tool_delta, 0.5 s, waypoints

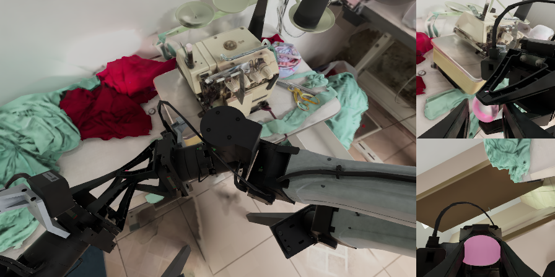R -134 311 56, -97 12 -20, 19 90 -40, 33. L -146 308 50, 48 27 84, 86 -34 -38, 34. Camera 548, -1 93 38, 100 1 0

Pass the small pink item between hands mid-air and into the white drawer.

R499501475500498499493 L498503485497499502516
